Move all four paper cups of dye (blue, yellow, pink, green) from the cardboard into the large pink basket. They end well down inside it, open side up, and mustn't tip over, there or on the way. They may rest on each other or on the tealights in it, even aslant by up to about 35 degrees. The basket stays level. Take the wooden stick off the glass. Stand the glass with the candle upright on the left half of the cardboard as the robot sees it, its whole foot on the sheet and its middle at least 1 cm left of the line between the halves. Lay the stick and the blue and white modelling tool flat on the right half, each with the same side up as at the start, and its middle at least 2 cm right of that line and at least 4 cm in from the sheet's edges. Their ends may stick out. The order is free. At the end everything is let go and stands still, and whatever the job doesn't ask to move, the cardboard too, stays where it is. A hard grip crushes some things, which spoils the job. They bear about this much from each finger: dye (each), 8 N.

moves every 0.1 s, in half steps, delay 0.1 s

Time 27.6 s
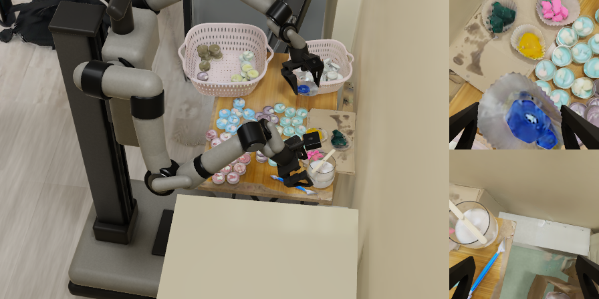C551 R566899556567574505508500400089e468895549 L571910645524585454411501455071e493852716

L445498555505482503500
L445500553504486501500
L444502551502490500500
L441506557502490502500
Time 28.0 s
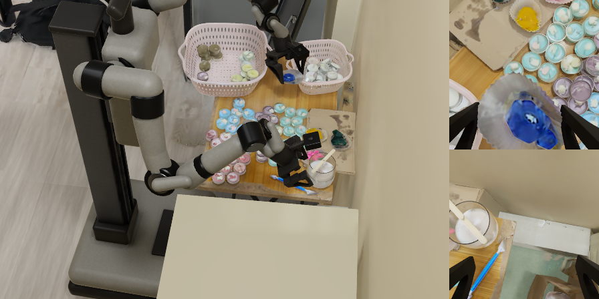C551 R566899556567574505508500400089e468895549 L560908654528586457416500446071e484842724

L461506544504492501500
L461502542504492499500
L448504540500492500500
L437504556502490502500
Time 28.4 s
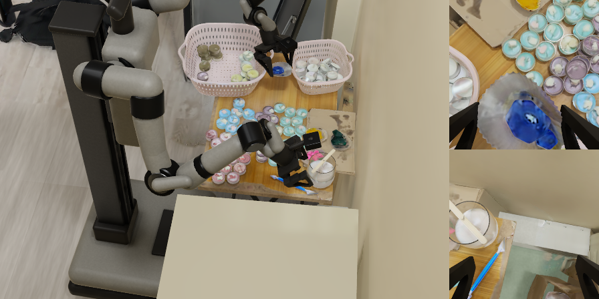C551 R566899556567574505508500400089e468895549 L551908662530586458419501442071e476828726

L462502546504492499500
L462498539502492500500
L454496539500492498500
L443496553504490499500e447440479
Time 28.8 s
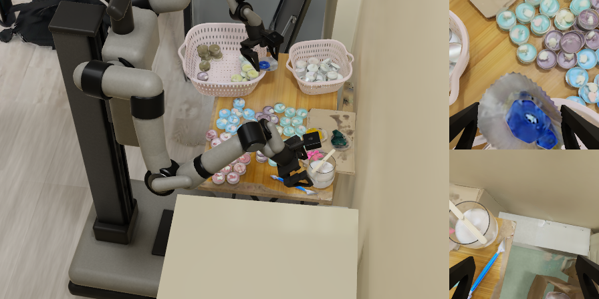C551 R566899556567574505508500400089e468895549 L541910670531586460422499437071e469813723

L468490538504494497500e457468490
L475484531501496494500
L468484538499494494500
L445496553502490502500
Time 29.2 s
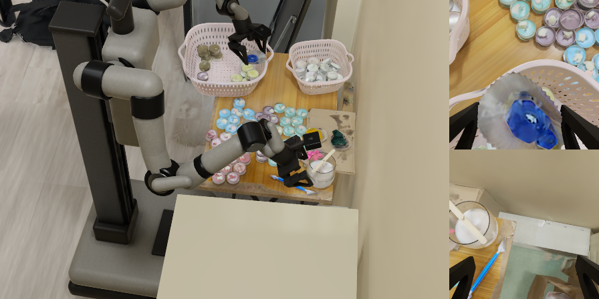C551 R566899556567574505508500400089e468895549 L532910678534586462426500433071e461805720

L465492533
L472492525500498498500e460488493
L471494522498498498500e458494495
L480492524499496496500
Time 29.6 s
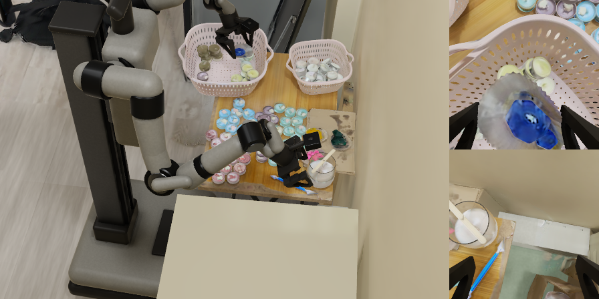C551 R566899556567574505508500400089e468895549 L522911685533587464429498430071e455799716

L493486516499498494500
L483494517
L488494512e476500500
L490496512502498500500e472506503
